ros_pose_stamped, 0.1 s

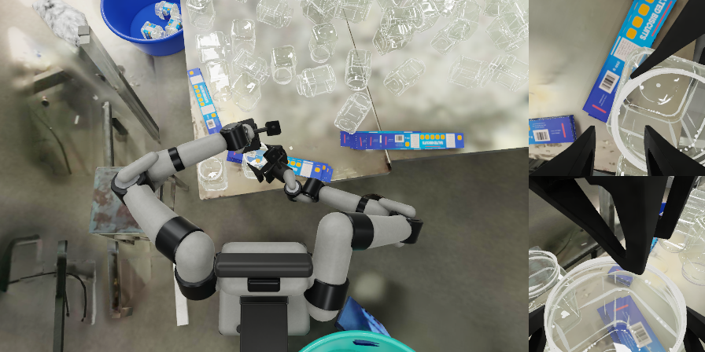R 393 22 228, 63 72 -29, 76 -65 2, 88. L 431 38 268, 20 -21 -96, -96 -22 -16, 33. Camera -33 -3 1320, 31 0 -95, 0 -100 0
right_pose: {position: {x: 0.3934, y: 0.0221, z: 0.2276}, orientation: {x: -0.727, y: -0.340, z: -0.545, w: 0.242}}
right_gripper: {position: 0.0878}
left_pose: {position: {x: 0.4309, y: 0.0383, z: 0.2677}, orientation: {x: 0.766, y: -0.626, z: 0.146, w: 0.016}}
left_gripper: {position: 0.0326}

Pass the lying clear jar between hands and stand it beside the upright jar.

right_pose: {position: {x: 0.3921, y: 0.0203, z: 0.2274}, orientation: {x: -0.723, y: -0.329, z: -0.554, w: 0.251}}
right_gripper: {position: 0.0823}
left_pose: {position: {x: 0.4348, y: 0.0374, z: 0.2696}, orientation: {x: 0.772, y: -0.617, z: 0.149, w: 0.014}}
left_gripper: {position: 0.0340}
